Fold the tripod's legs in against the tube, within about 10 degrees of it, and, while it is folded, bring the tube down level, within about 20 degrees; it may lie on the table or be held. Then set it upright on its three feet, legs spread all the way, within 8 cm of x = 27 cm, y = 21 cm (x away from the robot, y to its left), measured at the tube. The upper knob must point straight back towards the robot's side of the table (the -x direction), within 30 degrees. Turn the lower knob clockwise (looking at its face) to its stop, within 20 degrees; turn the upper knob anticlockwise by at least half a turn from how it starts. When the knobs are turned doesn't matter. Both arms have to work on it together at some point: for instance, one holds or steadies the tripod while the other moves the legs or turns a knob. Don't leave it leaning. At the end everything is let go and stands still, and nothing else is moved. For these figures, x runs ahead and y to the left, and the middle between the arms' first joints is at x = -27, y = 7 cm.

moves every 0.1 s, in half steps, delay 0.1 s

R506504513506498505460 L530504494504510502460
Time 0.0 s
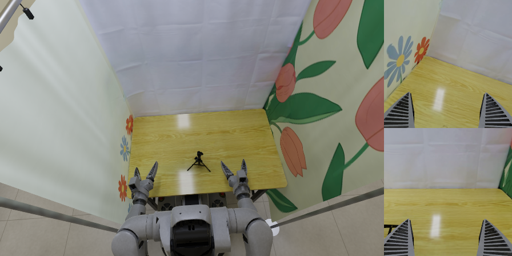C559 R552787367492539592600501508119e543742205 L426785360497538593593468516119e446742198

R513506525512496511460 L561508489507518507460
R513504523511498509460 L548510489503514505466e439472479
R513502523511498509475 L551510489505516504490e430476483
R517504527514496513484e520538522 L565510489508520509495
R520506532517496515500e522546528 L576512486510522508500
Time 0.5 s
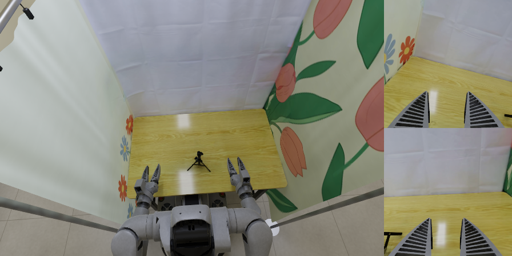C559 R555789373486529595599509512049e544748209 L439787358508532594596473501064e438738195

R510502522510496508500 L548506491505514504500
R512502524510496508500 L549508493506514505500
R514504527514494513500 L566508493510520508500
R520506532516494513500 L575510489512522506500
R513502523510496508500 L548502496508514504500
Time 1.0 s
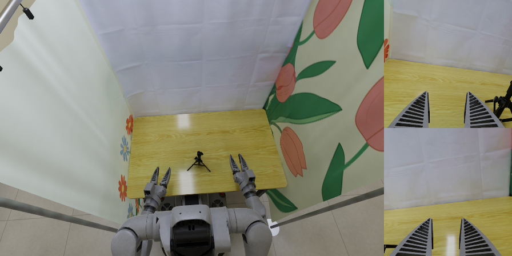C559 R558791379479516596597518518049e547757216 L455790355521526594596479484064e432738195

R511500519509498506500 L548504499508514504500
R510500518510496508500 L565504499512518506500
R514500520510496508500 L577506498515520507500
R510498515506498505500 L549502500509514503500
R506496508 L548502503509514503500
